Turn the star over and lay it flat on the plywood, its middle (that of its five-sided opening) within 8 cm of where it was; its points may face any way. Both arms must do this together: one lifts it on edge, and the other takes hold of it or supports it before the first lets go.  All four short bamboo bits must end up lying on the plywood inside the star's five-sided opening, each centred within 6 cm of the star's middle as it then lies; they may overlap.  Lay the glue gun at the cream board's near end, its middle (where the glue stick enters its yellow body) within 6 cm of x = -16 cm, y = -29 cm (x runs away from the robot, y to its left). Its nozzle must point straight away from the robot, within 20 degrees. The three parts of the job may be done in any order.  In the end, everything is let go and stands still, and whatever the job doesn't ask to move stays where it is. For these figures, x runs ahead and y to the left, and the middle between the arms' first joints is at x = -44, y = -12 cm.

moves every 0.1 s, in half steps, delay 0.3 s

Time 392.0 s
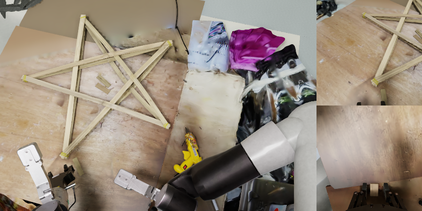C569 R499747264479597511545500589034e578652290 L430725283473578557590499543040e443700175

R500506500500500500492
R498504500500500500476
R500504500500500500480
R500502500500500500487
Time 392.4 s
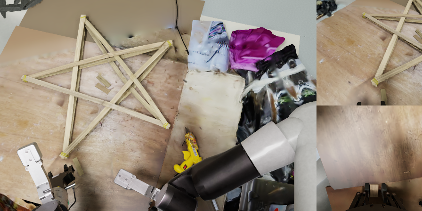C569 R498747264478597511545500589021e578653290 L430725283473578557590499543040e443700175

R500502500500500500487
R500502500500500500487
R500484500
R500464500
R489430527
R478410554
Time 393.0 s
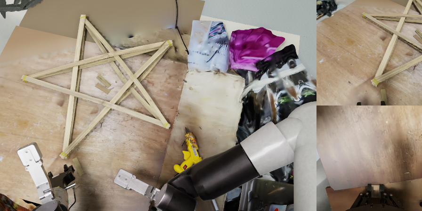C569 R499747264479597510545500589014e578651291 L430725283473578557590499543040e443700175

R480438548
R489476523
Re496490502
hold
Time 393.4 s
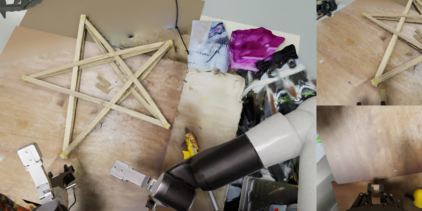C569 R496733270478597510545501589014e579645292 L430725283473578557590499543040e443700175

hold
hold
hold
R496500504e498500500
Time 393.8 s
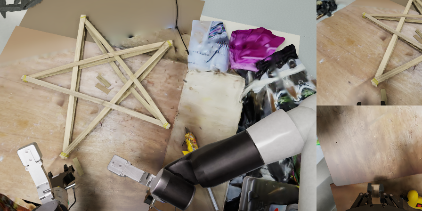C569 R496733270478597511545500589014e579643292 L430725283473578557590499543040e443700175

R480502520504502504490e494502501
R459502541505504511490e488506501
R440502563507506513490e482508502
R426500584508508515490e474512501
R414498599510508519490e470516502
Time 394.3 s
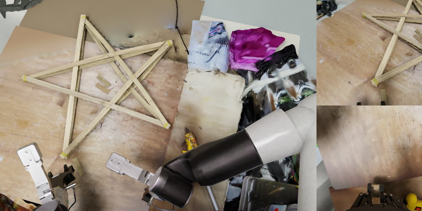C569 R492733274475596512546500589014e577644292 L430725283473578557590499543040e443700175

R410496612512508520490e466518500
R411494622512510520490e462520500
R414490629512510520490e460520497
R422488634512510520490e458522497
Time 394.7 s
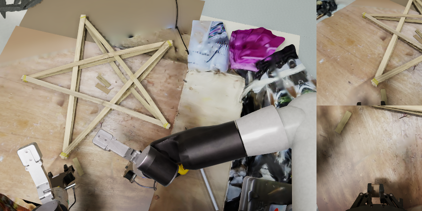C569 R475733294464591521551500586014e572647292 L430725283473578557590499543040e443700175

R434488635512510518490e456522495
R448490631510510515490e457522493
R463494623509510511490e457522491
R478502614507510509490e457522489
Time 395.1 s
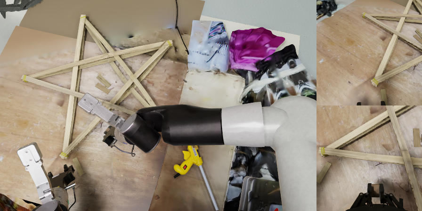C569 R459731322454583531556501583014e564651292 L430725283473578557590499543040e443700175

R490508602505508507490e459522487
R504514589504508502490e463520488
R511518574502508502490e465518488
R517522558500508500490e469516488
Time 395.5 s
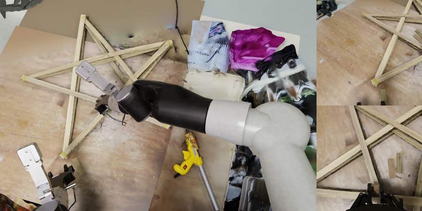C569 R454731346450578539561500579014e556655290 L430725283473578557590499543040e443700175

R521524547498506500490e473514489
R518522532496504500490e477512489
R516518522498504498490e483508492
R507510511e489504495
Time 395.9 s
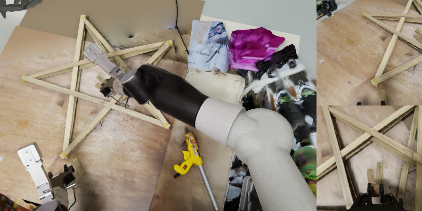C569 R458735359452577541565500576014e550658288 L430725283473578557590499543040e443700175

R500504504e494502497
hold
hold
hold
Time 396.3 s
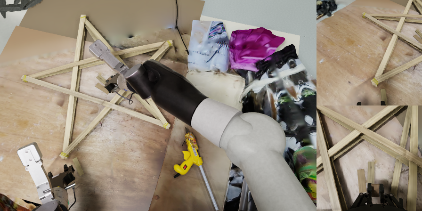C569 R460737362453578541566500575014e548659287 L430725283473578557590499543040e443700175

hold
R496504498
R495512495
R497524494
R498530496
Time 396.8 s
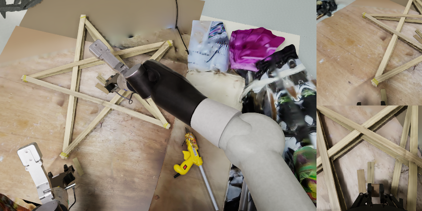C569 R460737362453578541566500575014e547660286 L430725283473578557590499543040e443700175

R502522498
R500508498500502500515
R502498500500502500515
R500468500498500500512
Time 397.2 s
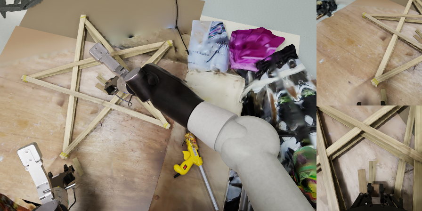C569 R459742361453578541566500575014e546661285 L430725283473578557590499543040e443700175

R502440502
R515410508
R533400508
R567408512507500507500
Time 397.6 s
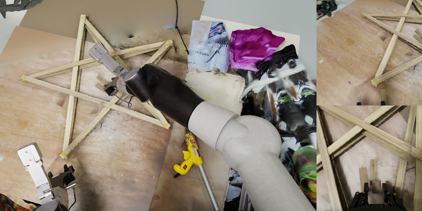C569 R459737360454579540566501575028e550659287 L430725283473578557590499543040e443700175

R589422513513500512500
R597444511511502511500
R584454508511502513500
R548474506507502507500
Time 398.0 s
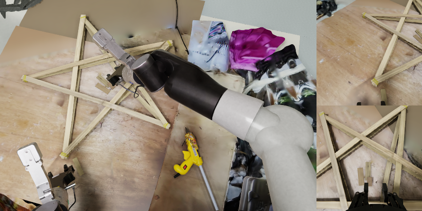C569 R470719361450575544566500575028e566655290 L430725283473578557590499543040e443700175

R520496502
hold
hold
hold
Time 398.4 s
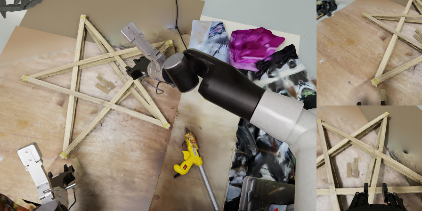C569 R480713363447570548567500575028e581654289 L430725283473578557590499543040e443700175

hold
L509520509496502500500e503502510
L531566526492508497500e501504522
L554600539489512493500e500506530
L547588530491510495500e499504528
L522538515496506500500e500502514
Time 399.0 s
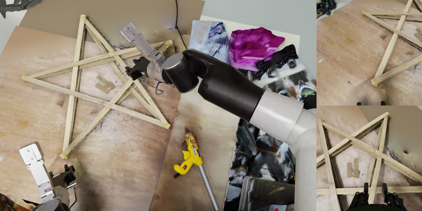C569 R480713363447570548567500575028e581654289 L433730286475579556591500541040e443700176

L505508505
hold
hold
hold
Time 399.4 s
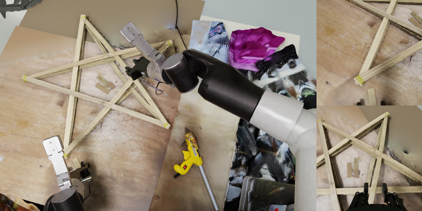C569 R480713363447570548567500575028e581654289 L438741289479582553593500537040e443700179

hold
L502504504500500498494
L501508508500500498494
L499510510
L499510512e474496513
L499510510e468494514
L493506507
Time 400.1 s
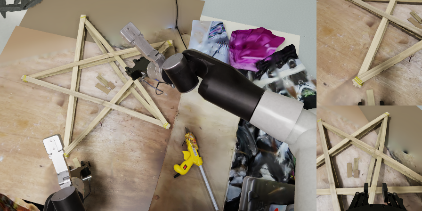C569 R480713363447570548567500575028e581654289 L438743291480582553593499537035e441700181

L496508504
L498512500
L498512498
L498512498e477494503
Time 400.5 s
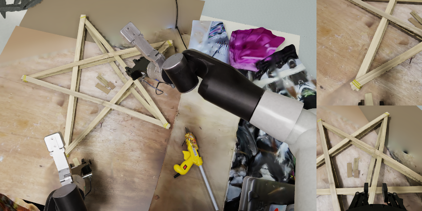C569 R480713363447570548567500575028e581654289 L438744292480582553593499537035e438700182

L498514498e475492503
L496514500
L500500500
L500500500500500500500
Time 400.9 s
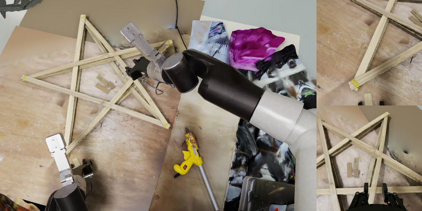C569 R480713363447570548567500575028e581654289 L438746293480582554593499537035e436699182

hold
hold
L498504498500500500492
L498506498500500500492
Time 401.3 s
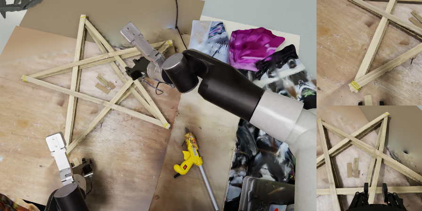C569 R480713363447570548567500575028e581654289 L438746293480582554593499537035e435699183

L500506498500500500487
L502506498500500500492
L502506498500500500476
L502506498498500500480
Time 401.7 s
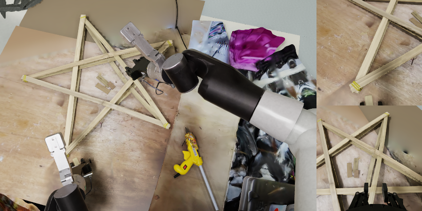C569 R480713363447570548567500575028e581654289 L438746293479581554593499537025e435699182

L502504498498500500487
L500504498498500500486e492498501
L500504498500500500486e490496501
L500484498
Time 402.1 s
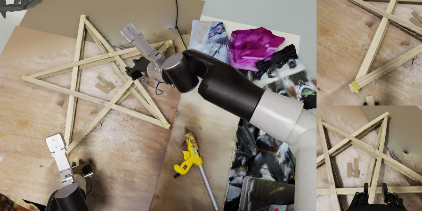C569 R480713363447570548567500575028e581654289 L438747293479581554593499537015e434699182

L500466498
L500432530506510501490
L505410559510520499490
L499434546510514501490
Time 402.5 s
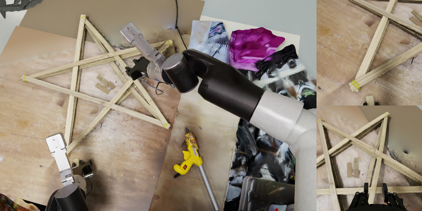C569 R480713363447570548567500575028e581654289 L438744292479582554593500537015e433698184

L494472519506502501490e478492514
L498496502e485494504
L496494502
L498496502
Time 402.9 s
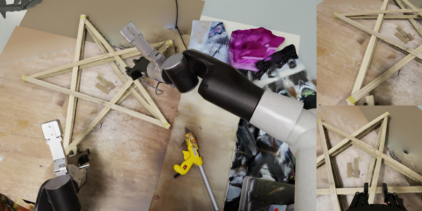C569 R480713363447570548567500575028e581654289 L439734299485579559596497528015e432698188

L498496502
L498496502
hold
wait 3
L499500506e500500504
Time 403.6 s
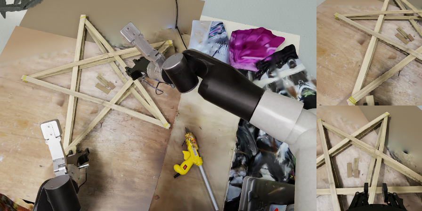C569 R480713363447570548567500575028e581654289 L439733300484579559596498529015e430698189

L495504524502500500490e502502516
L491508545504500500490e506502531
L488510567506498499490e511502546
L486510585508500499490e513500558
L486508599510502499490e514496568
L487506607510504499490e517492579
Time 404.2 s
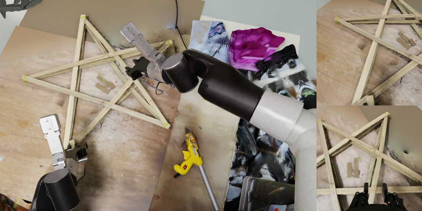C569 R480713363447570548567500575028e581654289 L436734308483577561596498529015e431698195

L493502612508506501490e518486585
L501498615508508501490e519480591
L509494614508512501490e520472589
L518494605504516500490e522468587
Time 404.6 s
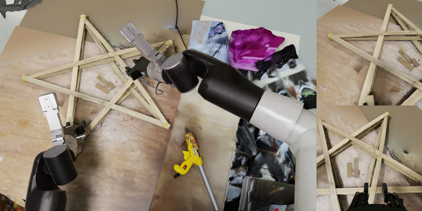C569 R480713363447570548567500575028e581654289 L433736329484573567596497526015e434696209

L525490596502518502490e522462583
L530488584502518502490e521460575
L534490570500520502490e518460567
L536492555498518502490e518462556
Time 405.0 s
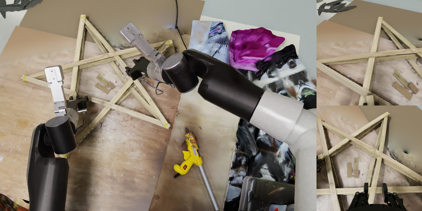C569 R480713363447570548567500575028e581654289 L435735350491570571599498516015e437690225

L533492542498516502490e517466544
L529496530498514502490e514474534
L518498516498508500490e508484521
L509498507e505492509
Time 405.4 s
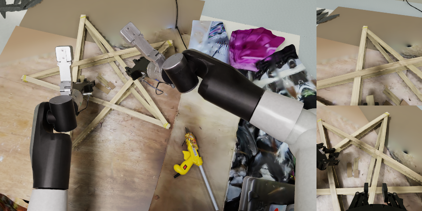C569 R480713363447570548567500575028e581654289 L441733362498570571600500503015e440683237

L506500501
L506502499
L504502498
L504504498
